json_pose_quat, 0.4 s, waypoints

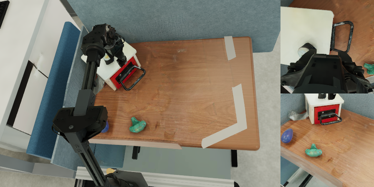R 403 63 141, 8 15 -98, -53 -83 -17, 39. Camera 15 -248 765, 38 30 -87, 17 -95 -25
{"arm": {"position": [0.403, 0.063, 0.141], "rotation": [0.085, -0.957, 0.278, -0.018], "gripper": 0.039}}

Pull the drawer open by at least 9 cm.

{"arm": {"position": [0.379, 0.018, 0.082], "rotation": [0.139, -0.950, 0.279, -0.034], "gripper": 0.030}}
